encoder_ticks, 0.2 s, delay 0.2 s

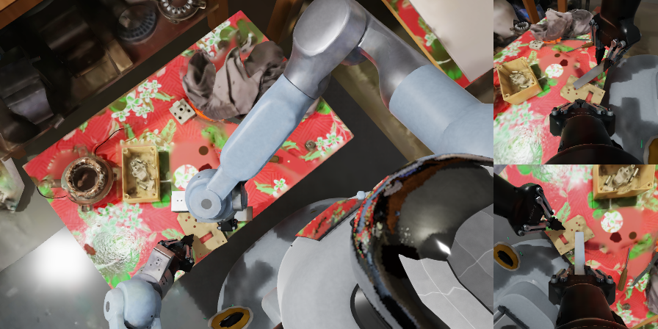R joints 9 86 -87 91 140 -40 62, 248 59 54, -8 -10 -99, 78 -63 0, 26. L joints 79 -47 -12 -100 5 17 43, 275 166 17, 22 -53 -82, -93 -37 -1, 0. Camera 113 129 1287, 17 -13 -98, -62 -78 0
2146,3027,1058,3086,3636,1589,2756,26,2951,1512,1911,905,2104,2237,2534,0

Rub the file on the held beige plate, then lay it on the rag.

2168,3042,1031,3076,3640,1603,2726,0,2952,1511,1911,906,2105,2239,2533,0
